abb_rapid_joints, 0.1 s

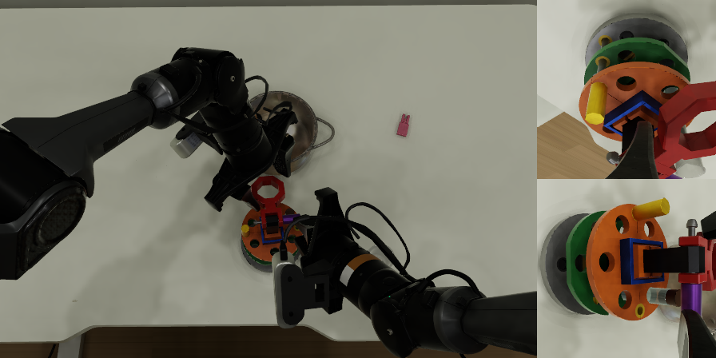R joints 59 99 -25 32 -32 -84, 225 -41 142, 59 47 -65, 70 10 71, 21. L joints -34 125 -89 -24 61 -76, 299 8 121, -24 -31 -92, 80 -60 -1, 58. Camera 6 -3 885, 37 1 -93, 3 -100 0
T_ROB_R: MoveAbsJ [59.2,99.0,-24.8,32.5,-32.0,-84.4], vmax, fine, tool0;
T_ROB_R: g_MoveTo 21.5;
T_ROB_L: MoveAbsJ [-33.5,124.7,-88.5,-23.6,60.6,-75.9], vmax, fine, tool0;
T_ROB_L: g_MoveTo 57.5;

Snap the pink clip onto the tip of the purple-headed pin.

T_ROB_R: MoveAbsJ [59.5,98.2,-24.3,33.4,-31.7,-85.1], vmax, fine, tool0;
T_ROB_R: g_MoveTo 21.0;
T_ROB_L: MoveAbsJ [-33.6,123.0,-89.7,-22.6,62.9,-77.0], vmax, fine, tool0;
T_ROB_L: g_MoveTo 58.5;
